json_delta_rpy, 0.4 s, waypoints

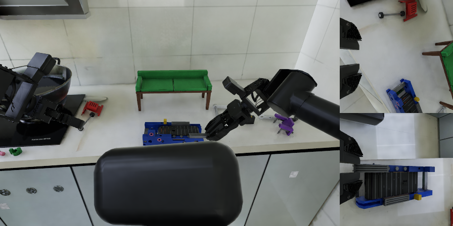R 534 -176 57, 6 69 -73, 100 -8 1, 16. L 483 272 174, 55 -32 -77, -50 -86 0, 25. Camera -67 20 562, 83 -7 -55, -8 -100 0

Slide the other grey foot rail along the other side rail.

{"right": {"position": {"x": 0.5, "y": 0.1, "z": 1.1}, "rotation": {"roll": -0.6, "pitch": 0.1, "yaw": 0.2}, "grip": 0.32}, "left": {"position": {"x": -0.1, "y": 0.1, "z": -0.1}, "rotation": {"roll": 0.0, "pitch": 0.0, "yaw": 0.1}, "grip": 0.32}}
